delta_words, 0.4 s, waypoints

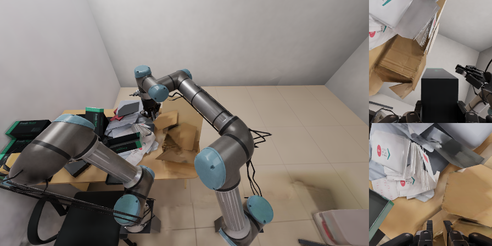R -185 662 591, 0 100 -1, 71 0 70, 18. L -451 762 441, 96 -5 28, -15 -92 36, 49. Camera 987, 1 77 64, 100 -1 0

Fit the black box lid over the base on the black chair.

R up 1 away 1 ccw 33 open 1 L left 54 down 13 near 30 cw 9 close 40
